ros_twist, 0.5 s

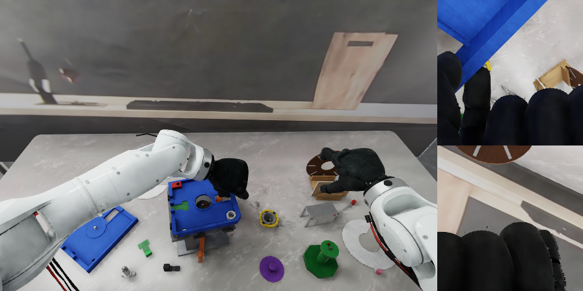R 481 -305 225, 37 37 -85, -93 15 -34, 66, tips -22 -108 192, -6 -193 203, 2 -129 114, 45 -151 89, 21 -128 75. L 477 -52 127, -1 -3 -100, 23 -97 2, 10, tips -16 152 199, -17 160 187, -16 130 115, -2 131 104, 11 127 97. Camera 86 -10 711, 72 0 -70, 1 -100 1

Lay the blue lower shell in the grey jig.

right_twist: {linear: {x: 0.000, y: 0.000, z: 0.000}, angular: {x: 0.00, y: 0.00, z: 0.00}}
right_gripper: {position: 0.069}
right_thumb: {thumb_x: 0.000, thumb_y: 0.000, thumb_z: 0.000}
right_index: {index_x: 0.000, index_y: 0.000, index_z: 0.000}
right_middle: {middle_x: 0.000, middle_y: 0.000, middle_z: 0.000}
right_ring: {ring_x: 0.000, ring_y: 0.000, ring_z: 0.000}
right_little: {little_x: 0.000, little_y: 0.000, little_z: 0.000}
left_twist: {linear: {x: -0.001, y: -0.002, z: -0.007}, angular: {x: 0.00, y: 0.00, z: 0.00}}
left_gripper: {position: 0.000}
left_thumb: {thumb_x: 0.000, thumb_y: 0.000, thumb_z: 0.000}
left_index: {index_x: 0.000, index_y: 0.000, index_z: 0.000}
left_middle: {middle_x: 0.000, middle_y: 0.000, middle_z: 0.000}
left_ring: {ring_x: 0.000, ring_y: 0.000, ring_z: 0.000}
left_little: {little_x: 0.000, little_y: 0.000, little_z: 0.000}
